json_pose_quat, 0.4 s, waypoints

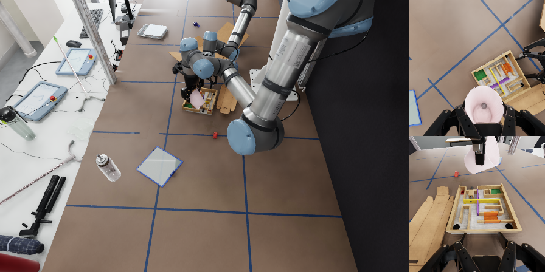R 414 62 13, 11 58 -81, 98 -18 0, 79. L 463 234 117, -2 2 -100, -66 -75 0, 75. Camera 372 1111 1020, 2 -57 -82, -100 -3 -1
{"right": {"position": [0.414, 0.062, 0.013], "rotation": [0.198, -0.731, -0.608, -0.239], "gripper": 0.079}, "left": {"position": [0.463, 0.234, 0.117], "rotation": [0.005, -0.937, 0.350, 0.013], "gripper": 0.075}}

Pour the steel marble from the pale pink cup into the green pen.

{"right": {"rotation": [0.197, -0.733, -0.605, -0.240], "gripper": 0.080}, "left": {"position": [0.467, 0.232, 0.085], "rotation": [0.039, -0.930, 0.348, 0.111], "gripper": 0.035}}
